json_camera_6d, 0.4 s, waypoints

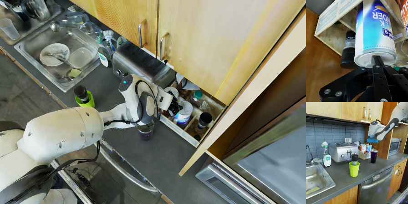R 126 27 948, 65 28 70, -13 -88 46, 1. Camera 1181, 1 -46 -89
{"arm": {"position": [0.126, 0.027, 0.948], "rotation": [-0.745, 0.393, 0.538, -0.128, -0.877, 0.464], "gripper": 0.001}}

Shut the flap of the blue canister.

{"arm": {"position": [0.124, 0.027, 0.957], "rotation": [-0.746, 0.396, 0.535, -0.150, -0.883, 0.444], "gripper": 0.000}}
